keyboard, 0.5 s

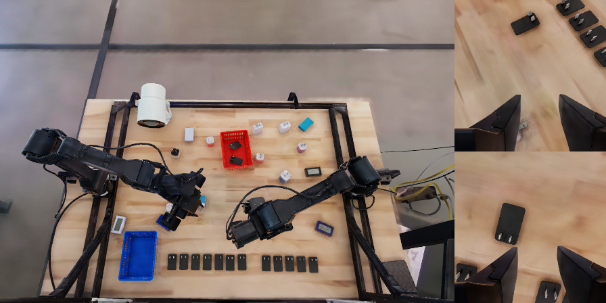R 103 956 146, -7 100 4, 98 6 21, 31. L -91 921 204, 55 80 -25, -48 6 -87, 29. Camera 1041, 1 91 41, 100 -1 0

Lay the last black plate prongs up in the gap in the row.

R> a29 f11 s13 i1 e13 l3 x1 L> a27 r11 w23 k3 q14 l3
